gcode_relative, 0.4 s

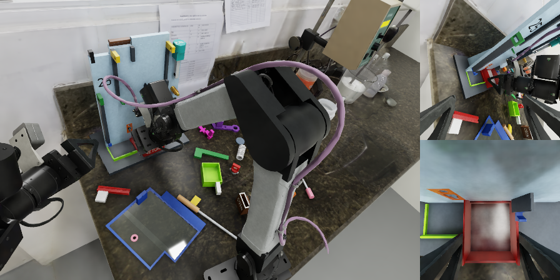R 412 -125 46, 51 11 -86, 20 -98 0, 68. L 327 53 151, 73 -59 -34, -21 -67 72, 90. Camera -34 6 597, 54 -41 -74, -41 -89 20

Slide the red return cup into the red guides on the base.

T1 G91 G1 X4.1 Y-0.2 Z3.1 A-0.3 B-0.8 C0.0 S66.1
